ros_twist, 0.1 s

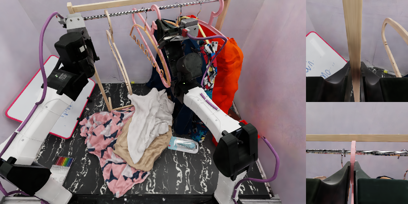R 498 -61 545, 64 30 71, 44 -90 -1, 6. L 481 225 457, 95 32 -1, 32 -95 0, 12. Camera -55 -43 788, 63 2 -78, 1 -100 -1

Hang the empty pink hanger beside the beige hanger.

right_twist: {linear: {x: -0.068, y: -0.027, z: -0.023}, angular: {x: 0.00, y: 0.00, z: 0.00}}
right_gripper: {position: 0.000}
left_twist: {linear: {x: 0.003, y: 0.000, z: 0.000}, angular: {x: 0.00, y: 0.00, z: 0.00}}
left_gripper: {position: 0.000}
